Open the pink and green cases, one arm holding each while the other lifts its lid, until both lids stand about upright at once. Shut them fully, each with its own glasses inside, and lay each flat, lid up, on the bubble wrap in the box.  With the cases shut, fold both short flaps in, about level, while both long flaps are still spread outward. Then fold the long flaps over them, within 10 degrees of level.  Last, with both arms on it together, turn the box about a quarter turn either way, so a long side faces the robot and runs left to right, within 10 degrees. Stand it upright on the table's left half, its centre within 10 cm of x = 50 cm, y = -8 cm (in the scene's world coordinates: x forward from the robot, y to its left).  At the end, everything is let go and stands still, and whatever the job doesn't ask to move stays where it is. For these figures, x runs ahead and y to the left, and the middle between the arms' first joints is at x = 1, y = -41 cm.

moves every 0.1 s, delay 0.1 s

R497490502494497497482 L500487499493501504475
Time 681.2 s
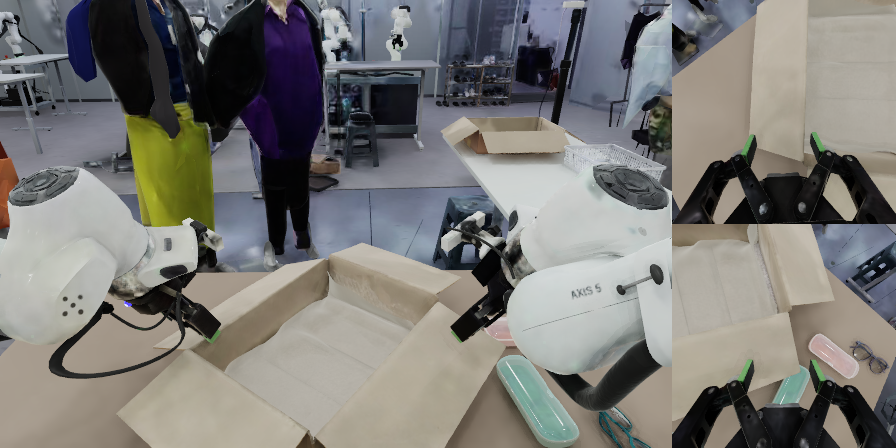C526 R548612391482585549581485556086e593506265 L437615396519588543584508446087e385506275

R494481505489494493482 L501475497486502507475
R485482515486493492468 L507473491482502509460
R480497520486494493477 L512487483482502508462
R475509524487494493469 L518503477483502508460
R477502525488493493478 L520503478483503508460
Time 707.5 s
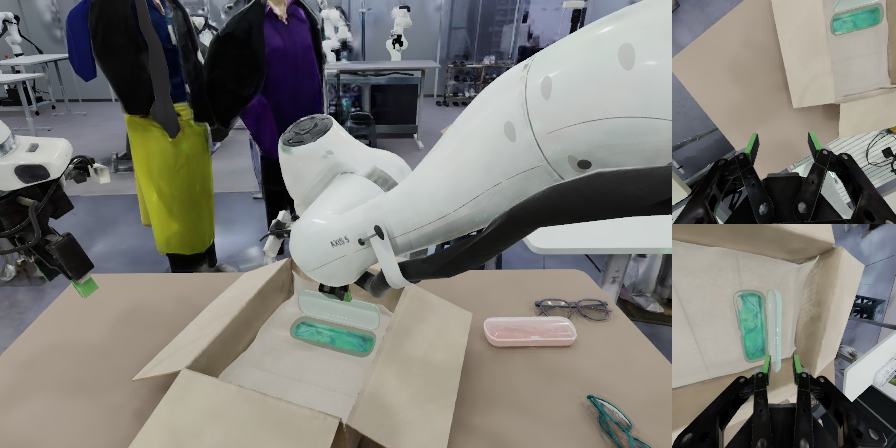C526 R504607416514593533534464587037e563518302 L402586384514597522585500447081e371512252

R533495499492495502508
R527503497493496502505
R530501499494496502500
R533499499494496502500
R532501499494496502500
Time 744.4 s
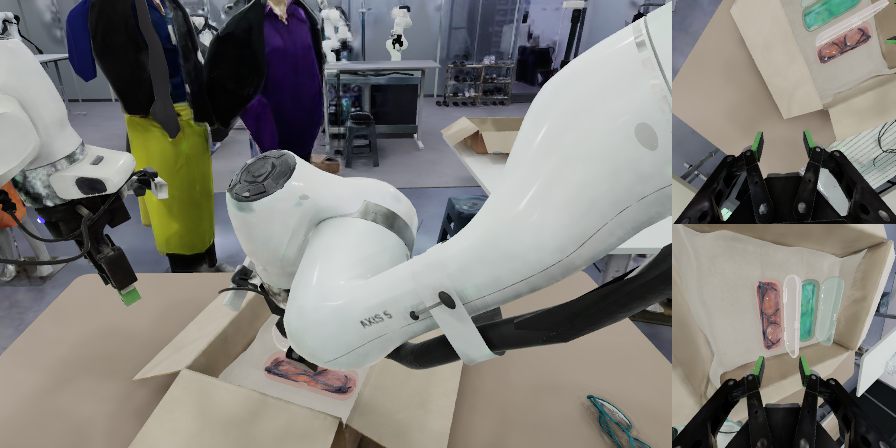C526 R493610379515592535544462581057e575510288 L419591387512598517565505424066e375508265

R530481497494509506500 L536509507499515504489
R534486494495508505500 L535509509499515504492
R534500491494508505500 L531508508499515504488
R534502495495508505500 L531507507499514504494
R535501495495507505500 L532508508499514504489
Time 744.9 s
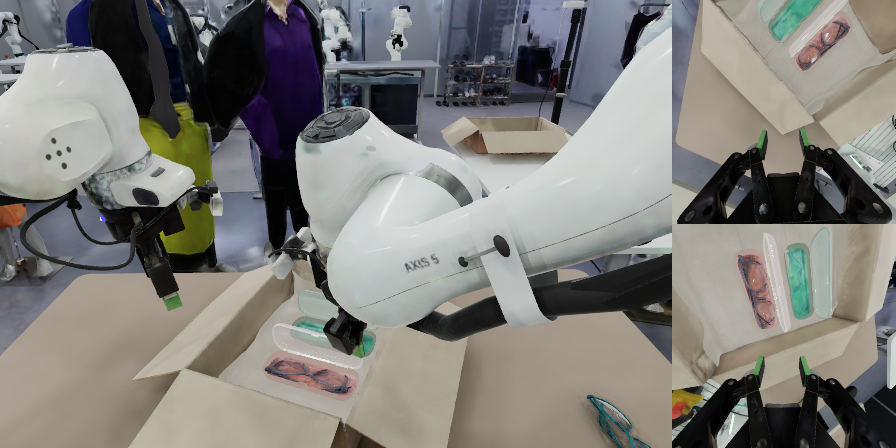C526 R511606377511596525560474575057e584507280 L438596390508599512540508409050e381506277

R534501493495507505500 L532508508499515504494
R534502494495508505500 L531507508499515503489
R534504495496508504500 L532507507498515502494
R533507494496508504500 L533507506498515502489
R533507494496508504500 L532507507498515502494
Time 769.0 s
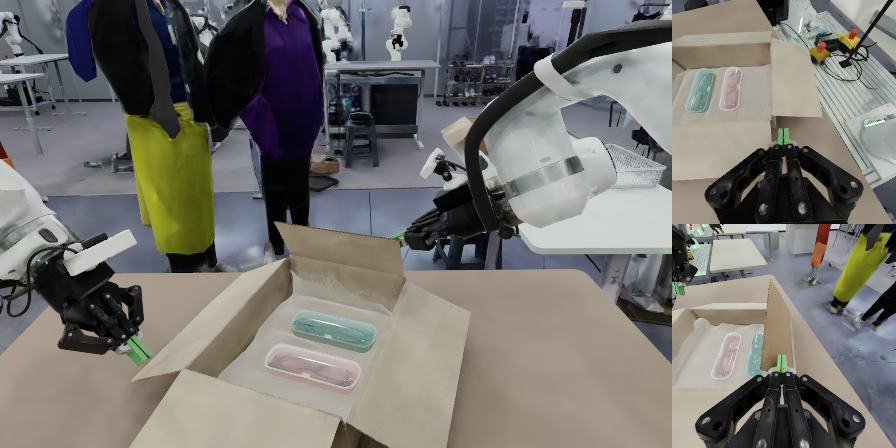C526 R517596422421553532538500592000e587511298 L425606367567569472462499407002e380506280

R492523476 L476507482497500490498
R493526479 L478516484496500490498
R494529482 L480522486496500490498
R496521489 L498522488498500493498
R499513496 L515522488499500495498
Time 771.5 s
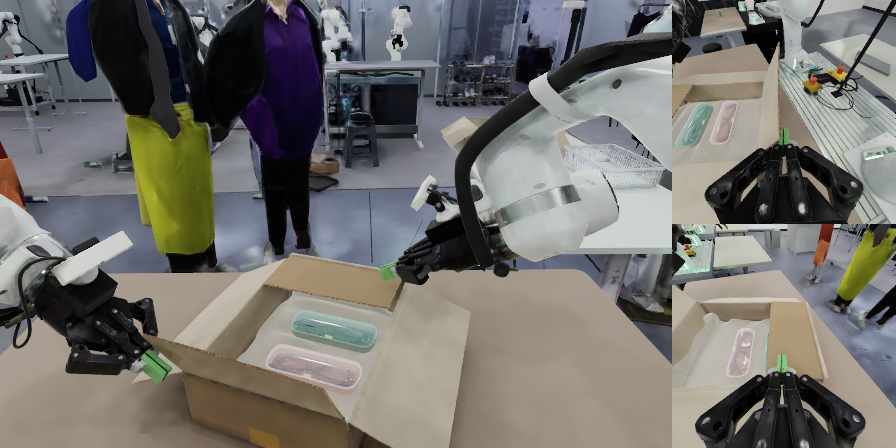C526 R514600412422553533538500592000e585509292 L441597357578554468462500408002e376507274

L509481530
L511490531
L512498533
L512502533
L511509530
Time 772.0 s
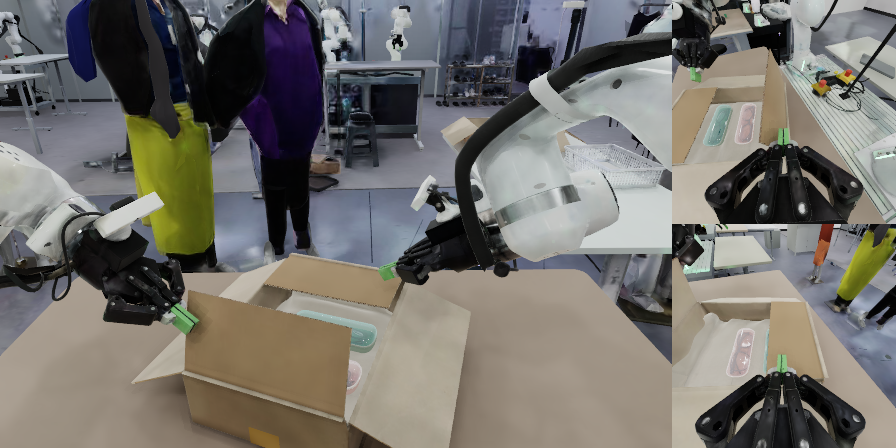C526 R514600412422553533538500592000e585509292 L447593373578554467462499408002e382506287

L510515527
L510521525
L509525522
L507526517
L505526513
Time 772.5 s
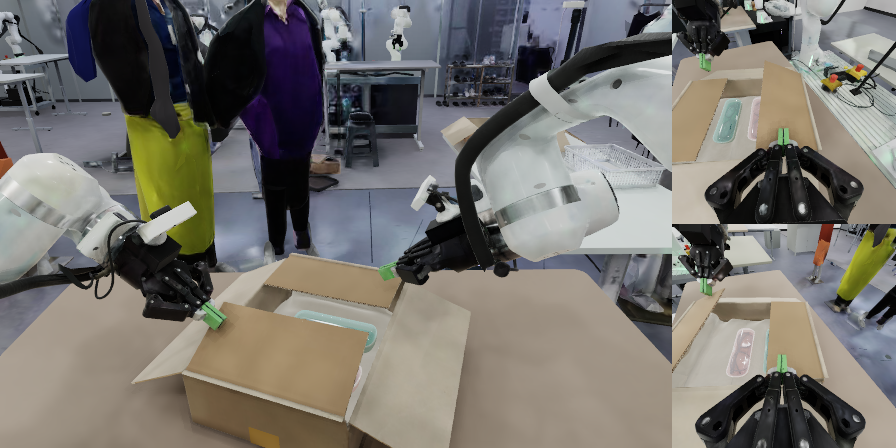C526 R514600412422553533538500592000e585509292 L452606385578554467462499408002e390508303

L504516510
L502505506
L500499502
L500491501
L500485500
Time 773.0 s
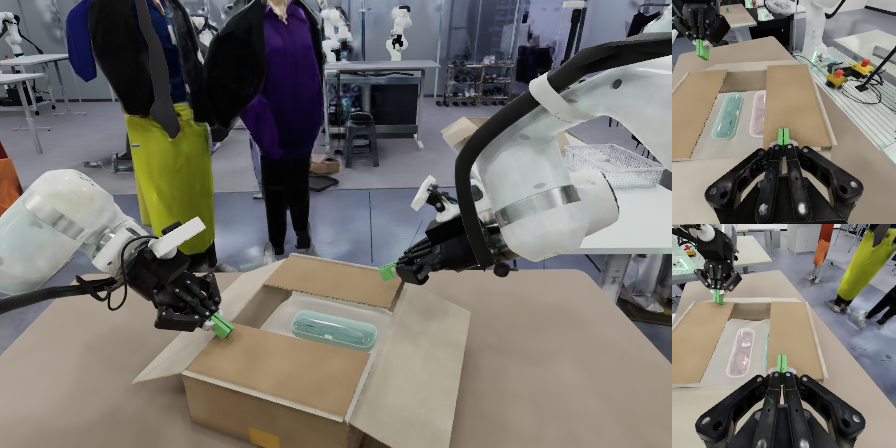C526 R514600412422553533538500592000e585509292 L452608387578553467462500408002e392510307

L500482500
L499487500
L499491501
L499492500
L499491500
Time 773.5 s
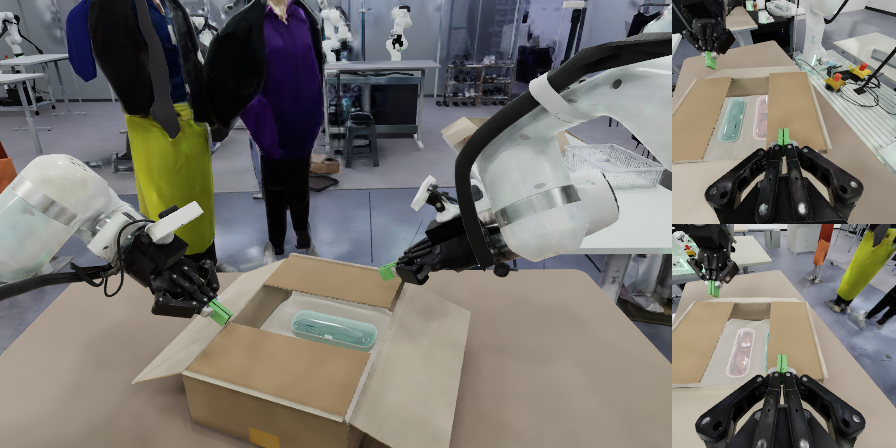C526 R514600412422553533538500592000e585509292 L452602387578554467462500408002e391509304

L500492500
L500492500
L500494500
L499496500
hold
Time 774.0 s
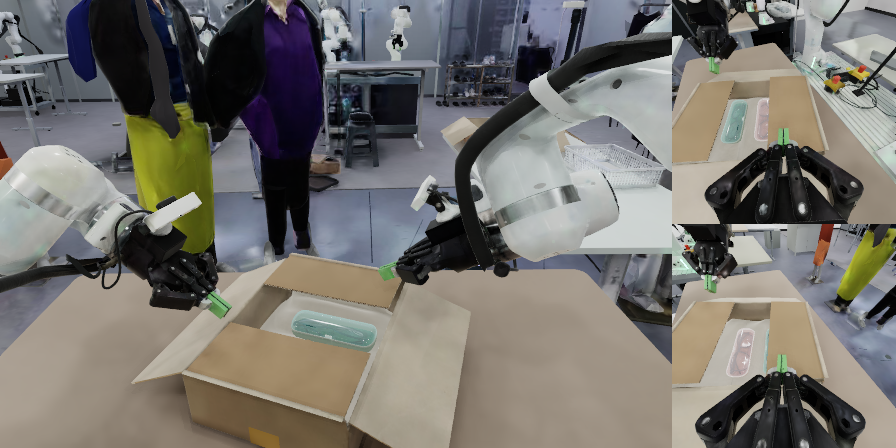C526 R514600412422553533538500592000e585509292 L452600387578554467462500408002e390509304

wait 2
L487503507
L475507515
L469509519
L472509518500500501498
L473508518
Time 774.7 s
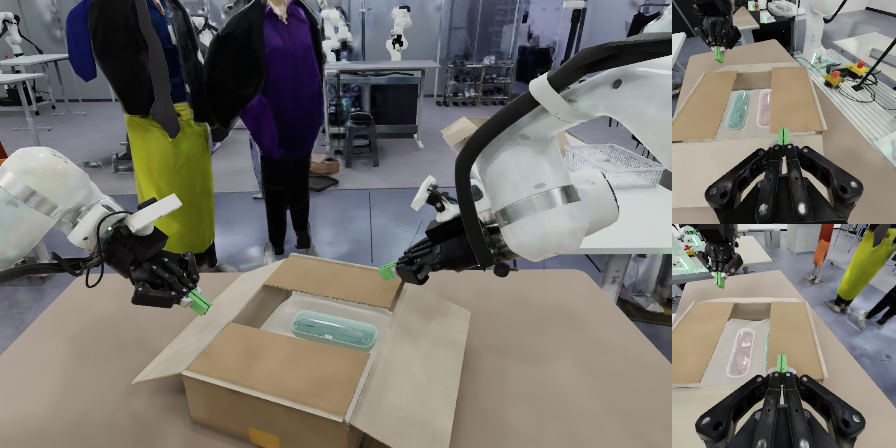C526 R514600412422553533538500592000e585509291 L441603394578554468463499407002e391511310

L472508517
R504502498 L472510517501501501498
R508503495 L473512518
R510502494 L474510517
R518503489500499500500 L474515515500500500498
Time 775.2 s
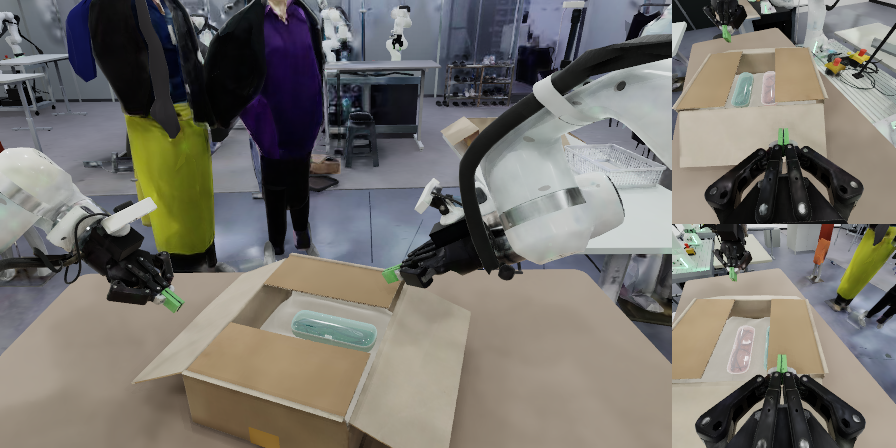C526 R517601410422553532538500592000e586508289 L425609403577556469463499407002e391516321

R527506485 L476520515
R532508482499499499500 L479521514501500501498
R529506482 L483524513
R527506483 L488527510
R528507483500500499500 L491530508
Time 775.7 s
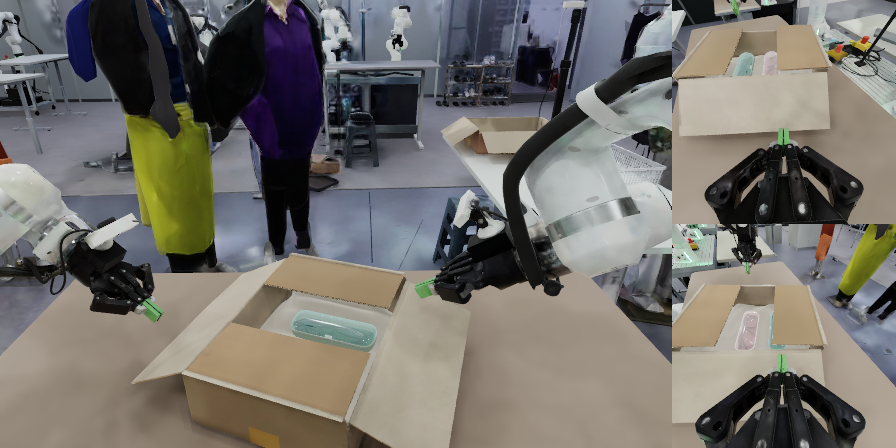C526 R531605402422555531538501593000e587507282 L416621409576557469463499407002e391522330

R529508483 L500531504
R527509483 L509530500
R528510483500499499500 L514531498
R528513484 L516514497
R525515485 L517497495
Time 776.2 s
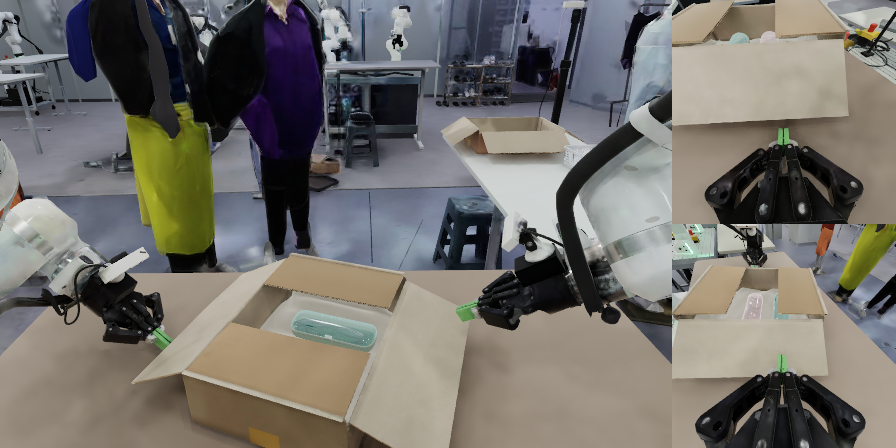C526 R546610393424557531538500593000e588506277 L419635408576557469463499407002e393526335

R524517485500499500500 L518487494
R515523491 L508479497
R505528497 L498471501
R500534500 L492463503
R494531504 L498464499
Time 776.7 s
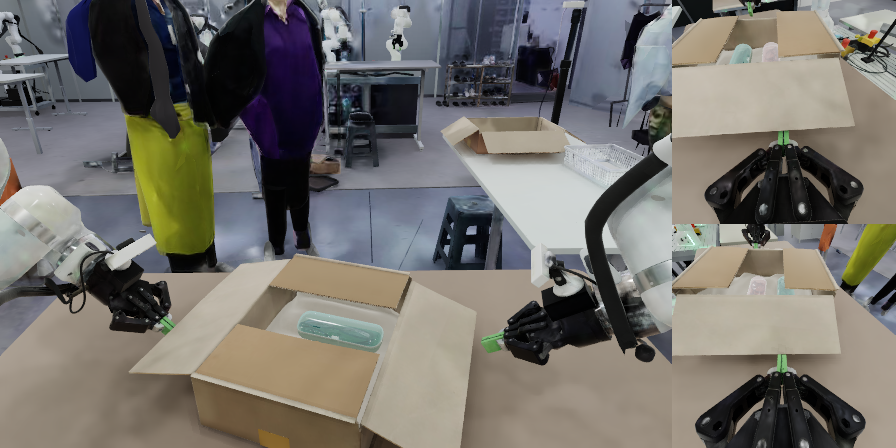C526 R553624388423557529536501593000e589507281 L422622408576557470463500407002e393521329

R486525508 L505468498
R481524509 L507468498
R483503509 L514462495
R486479509 L522459491
R491455506 L534462487
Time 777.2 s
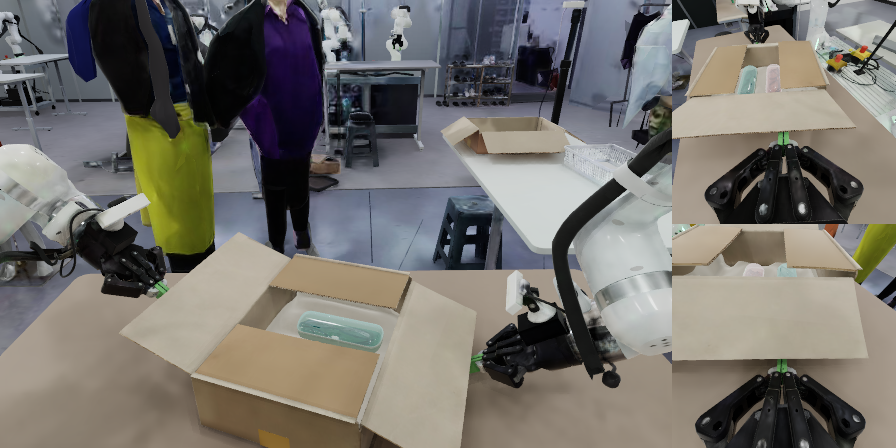C526 R545626392423556530537500593000e590508286 L430600405576557469463500407002e391515318

R495450500 L537469485
R494457501 L536484486
R490465503 L534493488
R487472505 L532498490
R483473507 L532502490
